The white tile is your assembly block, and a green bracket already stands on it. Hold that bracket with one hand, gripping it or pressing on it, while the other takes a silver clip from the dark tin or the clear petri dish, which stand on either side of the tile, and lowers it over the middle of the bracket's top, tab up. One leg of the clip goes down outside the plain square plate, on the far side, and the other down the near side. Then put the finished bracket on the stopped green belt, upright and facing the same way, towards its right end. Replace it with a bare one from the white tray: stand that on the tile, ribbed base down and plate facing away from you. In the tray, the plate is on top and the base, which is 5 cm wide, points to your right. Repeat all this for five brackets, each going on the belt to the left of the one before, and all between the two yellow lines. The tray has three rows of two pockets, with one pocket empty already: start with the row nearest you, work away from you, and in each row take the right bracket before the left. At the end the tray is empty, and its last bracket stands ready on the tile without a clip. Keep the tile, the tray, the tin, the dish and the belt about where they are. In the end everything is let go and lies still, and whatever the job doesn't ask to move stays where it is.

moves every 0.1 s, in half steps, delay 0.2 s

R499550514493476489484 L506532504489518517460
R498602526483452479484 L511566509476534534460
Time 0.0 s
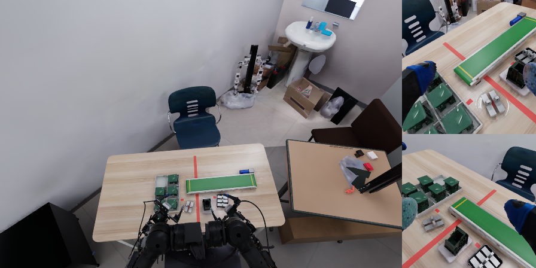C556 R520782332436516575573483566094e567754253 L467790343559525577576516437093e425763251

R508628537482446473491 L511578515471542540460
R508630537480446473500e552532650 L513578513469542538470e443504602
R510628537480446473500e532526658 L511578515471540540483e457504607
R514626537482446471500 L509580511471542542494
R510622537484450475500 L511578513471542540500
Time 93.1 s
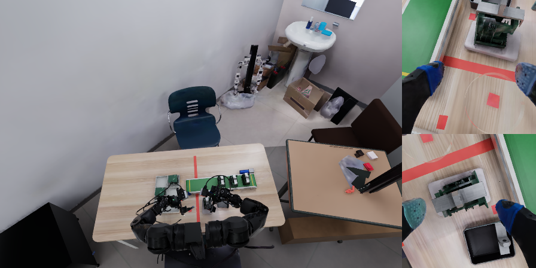C556 R510826348464590524545494589075e568766311 L478830353575558533542497409076e419769295

R499496492494564498500 L395488509489434511500
R495494492496564500500 L395494507489432509500
R497496492496562500500e468538468 L393496511491430509500
R499498490496558498500e460542465 L391500511491430509500
R497500490496554500500 L393502509489432509500
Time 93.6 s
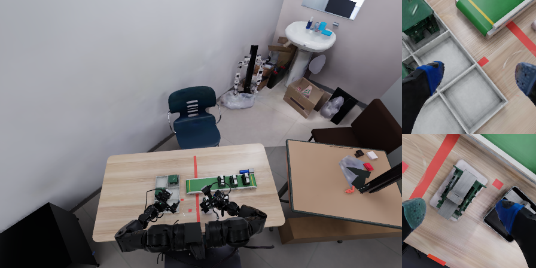C556 R509826346483592537584494554075e565772305 L451829359541567562585497448076e410762284

R497502492496550500500 L391502511489430509500
R498510494496534500500 L425512517494452506500
R497520490496520502500 L460526521498476502500
R505516492496508500500 L485522513498490500500
R500506496 L492506505
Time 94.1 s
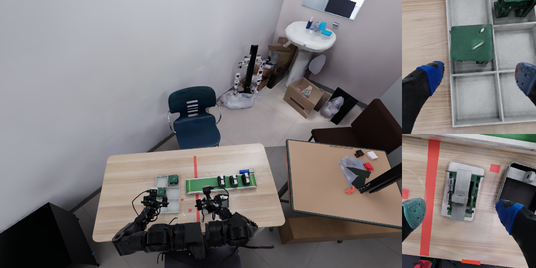C556 R507827344498592539598494520075e556780298 L428832363505572569600499494076e410761281

L498498502
L498500502
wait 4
R496518504494510498495
R491534507488520497495
R494546502490516499500
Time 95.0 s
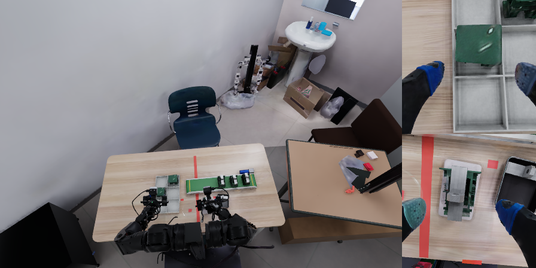C556 R507828344499593537598494517073e553782296 L427833363504573569600500495076e411763282

R502552500496508500500e460514471
R504542496e466512468
R500528494
R502512500500500498460
R504504502500500498460
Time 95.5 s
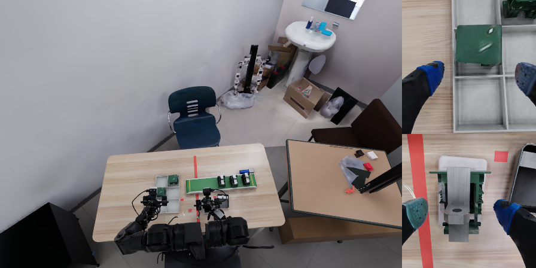C556 R505838345502595533599495510071e544785292 L427833363504573569600500495076e411763282

R500500502502500500460
R500500500502500500460e494502494
R500498502502500500460
R500500500500500500460
R500460504
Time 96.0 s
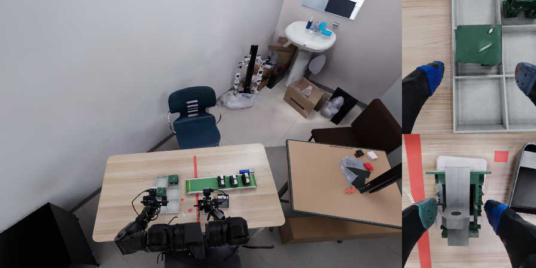C556 R506839345502594533599494510050e543785292 L427833363504573569600500495076e411763282

R499422508
R496420558e480500533
R495438600506498500490e458498557
R498470622
R501490628502498500490
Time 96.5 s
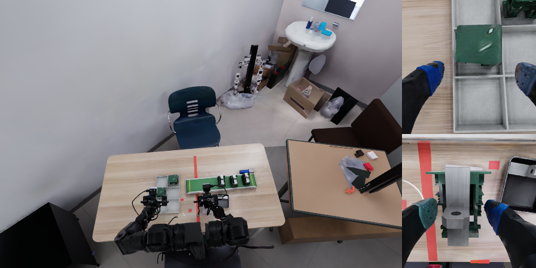C556 R505826353502595532599494512050e541783298 L427833363504573569600500495076e411763282

R509512611
R514522591
R521536545
R523540514
R512528499
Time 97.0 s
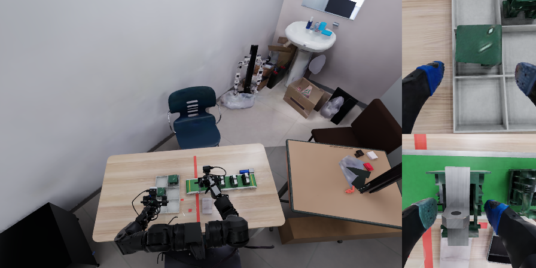C556 R507828379502594534599494512050e534779315 L427833363504573569600500495076e411763282

R506510498e510498505
Re510498505
R506496506
R504494506
R502496506
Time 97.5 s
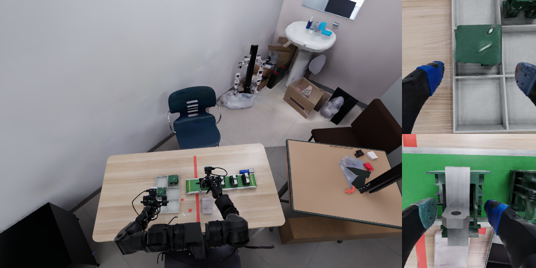C556 R508832377501595532599495513050e534778316 L427833363504573569600500495076e411763282

R500498504
hold
hold
hold
hold
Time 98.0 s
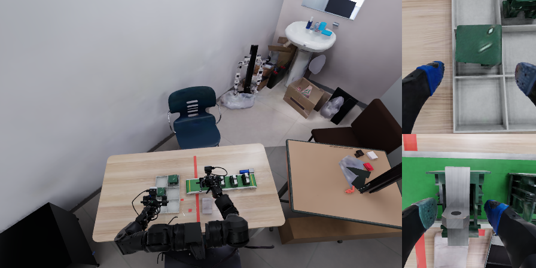C556 R508832378501594533599495513050e534778316 L427833363504573569600500495076e412764283

R500506500 L501516508500502500500
R502510500 L501534516
R500514498 L501544520500502500500
R498514498 L498548524
R496510498498498500514 L497534520
R496504498498496500514 L497522514
R494498500500498502512e510496507 L498512506500500502460
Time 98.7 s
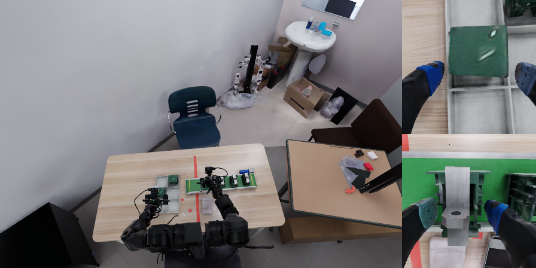C556 R510834378503594533599493511051e534778317 L428842369505573569600499493076e416769287

R496500498e510496505 L500504502500500500460
L500502498500500500460
L500502498500500500460
R498502496 L500500498500500500460
R498502496 L500500498500500500460
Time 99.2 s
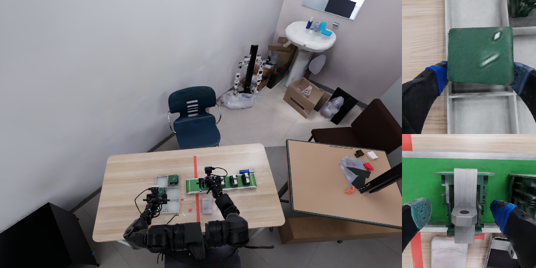C556 R509834378501594533599494512063e535778317 L427843370505573569600500493061e418770288

R499474488
R502448476
R500434474 L503460492
R500434472 L505420486
R496442470508482503500 L527402484512518507490
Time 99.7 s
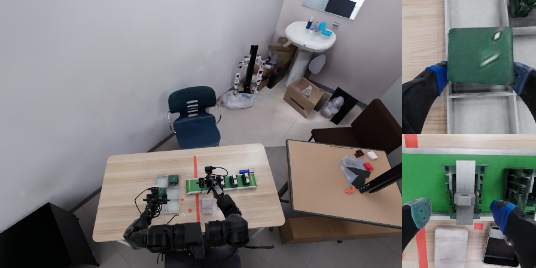C556 R509825375501595533599495512063e539778315 L427842368504574568600500494061e416768287

R492448465516468503500 L549402483523536510490
R493466459518458503518 L574430473529554514490
R487474461518450505519 L584450470535564520490
R488480463520450505510 L592464466533566520490
R488480465522450507500 L586466466533566522490
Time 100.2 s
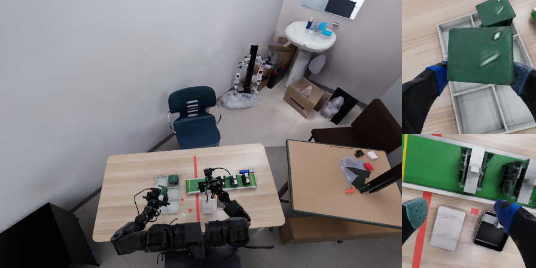C556 R509815367489590542592494538080e550779308 L440820364521559578591518462061e408758281

R488484463520448507500 L572470473535566522490
R490482465520450505500 L562476478535566520490e500502498
R490482465522450505500 L547480485535566520490e504506504
R488482463522450505500 L537486488535562522490
R491484461520450505500 L535488492537562522490
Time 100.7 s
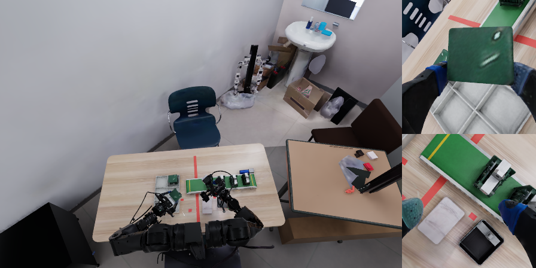C556 R508810360462579549566486574081e563775300 L462814354559544568547550427061e407756282

R489484461520450505500 L537488490535564522490
R491486461518450505500 L533490492535564522490
R491486461518450505500 L530490494535566520490
R494486464520450505500 L530492496535564522490
R493486461520450505500 L530490496537564522490
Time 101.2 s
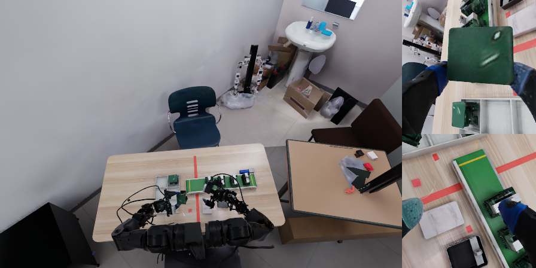C556 R507806353438567540529472592081e573768298 L472812347583541537489577437061e409758288

R494488464518450503500 L534488494537564520490
R494486464518450503500e522462524 L534486494537564520490
R494486470520454505500e520462529 L534486494535566520490
R496488470520454503500 L534486494537566520490
R481502479512468503500 L534486494537566520490
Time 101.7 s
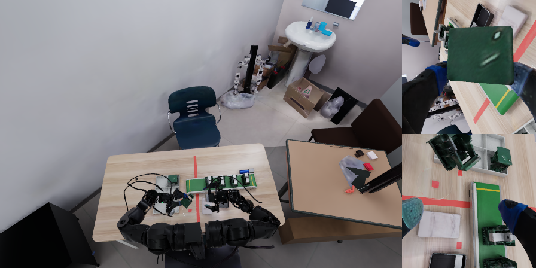C556 R504802346421558519488455588081e577762300 L479812342584555499446583483061e413760300

R469516490506482502500 L537486490537568520490
R452528493502492502500 L526488498521540509490e520504531
R448534499e472518534 L514490501506512498490e509504509
R454534501500500500495e476510536
R464532504500500498495
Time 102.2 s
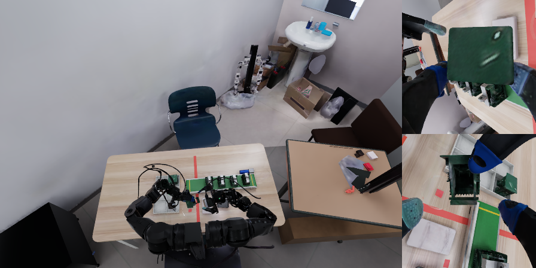C556 R495806343417555509474449582081e574764305 L484811340571567479437574526061e418760310

R474520504500500500488
R484512503500500500491
R494506504500502500460e499490518
R494504502500502500460e501486520
R500504502500500498460
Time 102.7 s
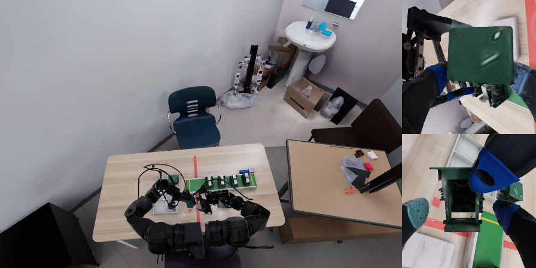C556 R489810344417555509474449582055e570766310 L484811340571567479438574526061e418760310

R504506502500500498460
R504506502500500498460
R504506500498500498460
R504506500
R502504502
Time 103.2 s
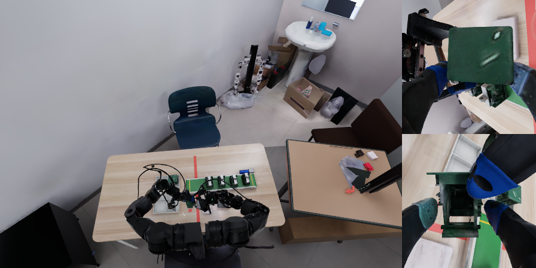C556 R488810344417555508474448582050e570765312 L484811340571567479438574526061e417760309

R502504502
R504504500
R504504500
R504504500
R504504500
R502502500
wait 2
L500500500500500500521
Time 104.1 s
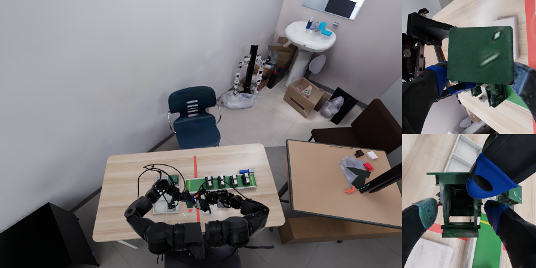C556 R488810344417555508474449582050e570765312 L484811340571567479438574525061e417760309

L500500500500500500521
L500500500500500500516
R488488495500498506490
R490490495500498506490
R492492497
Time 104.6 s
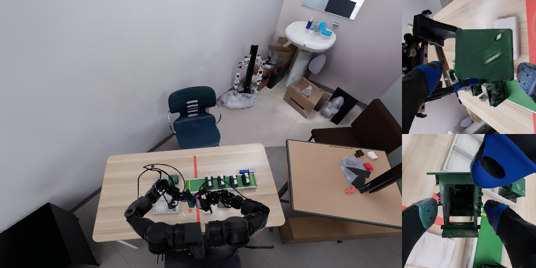C556 R490812345419558509473450582050e570764312 L484811340572567480438574525079e417760309

R496494498
R498496500 L476482506
L453462515
R514500503494516500490 L456468521488484501500
R530500504488532497490 L473488518472470502500
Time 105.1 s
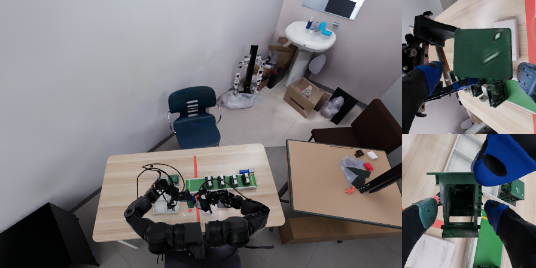C556 R490811344418557508473450582050e571764311 L480807340571567478438574525079e417759309

R536514504478552493490 L487512507462464501500
R528524508472564494490 L498522506460462501500
R524528504470566494490 L502528502458460501500
R526528506472566492490 L508528503456458499500
R522526505472566494490 L508532503456458499500
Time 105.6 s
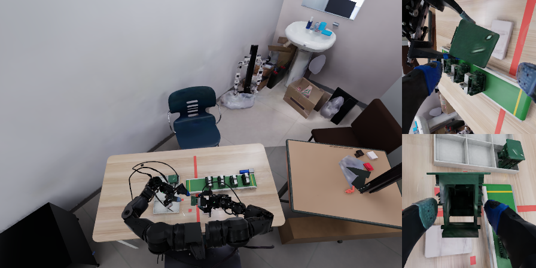C556 R497815344431565533514467593050e573766304 L478807343577561482437575482079e416759307

R520526505470566496490 L508532503458460501500
R522528503470566494490 L506530502458460501500
R522528505472568494490 L508528501456460499500
R520528503470568496490 L508530501456460499500
R522528503470566494490 L508532501458460501500
